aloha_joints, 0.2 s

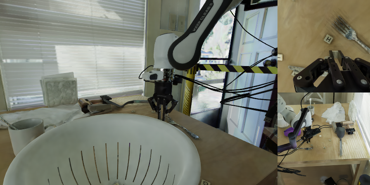R joints -25 32 7 -119 -8 150 -87, 557 -166 36, 0 1 -100, -97 24 0, 17. Camera 514 451 293, 23 -95 -23, -97 -24 1
[-0.429, 0.558, 0.125, -2.080, -0.145, 2.625, -1.514, 0.20]

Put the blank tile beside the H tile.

[-0.419, 0.590, 0.115, -2.067, -0.161, 2.646, -1.511, 0.00]
